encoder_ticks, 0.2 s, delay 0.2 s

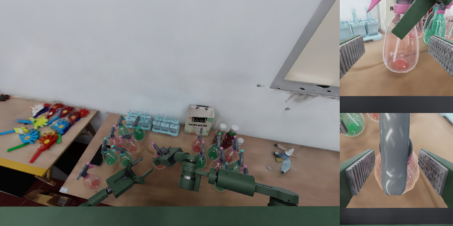R joints 128 -102 11 60 14 -49 -143, 519 64 133, 44 43 -79, 69 -72 0, 60. L joints -71 -77 132 -77 7 -24 -3, 469 126 132, 67 -72 -19, -73 -68 0, 82. Torso joints 368. Base. Camera 111 0 926, 69 0 -73, 0 -100 0
3506,888,2170,2734,2206,1490,420,60,1242,1175,3547,1167,2131,1771,2015,82,368,0,0,2048

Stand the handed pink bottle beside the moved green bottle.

3531,868,2164,2696,2249,1511,387,54,1242,1175,3547,1167,2131,1771,2015,85,368,0,0,2049
